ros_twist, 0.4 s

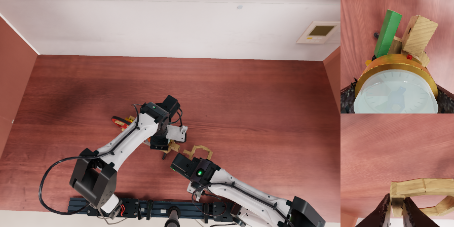R 166 -114 108, 35 -24 -91, 39 92 -9, 14. L 267 61 119, -3 -7 -100, -100 6 3, 79. Camera 47 17 934, 38 2 -93, 4 -100 -1

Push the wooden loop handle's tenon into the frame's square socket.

right_twist: {linear: {x: 0.001, y: -0.001, z: 0.002}, angular: {x: 0.00, y: 0.00, z: 0.00}}
right_gripper: {position: 0.000}
left_twist: {linear: {x: 0.000, y: 0.000, z: 0.000}, angular: {x: 0.00, y: 0.00, z: 0.00}}
left_gripper: {position: 0.037}
